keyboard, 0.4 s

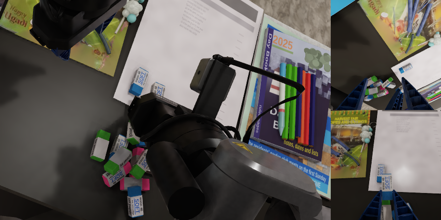R 347 638 240, 16 77 62, 97 0 -24, 17. L 214 591 293, 32 95 0, 66 -23 72, 53. Camera 708, 47 83 31, 87 -49 0

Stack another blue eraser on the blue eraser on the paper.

R> a9 f1 w18 i4 e3 l1 x7 L> a32 r14 s1 i2 e5 l1
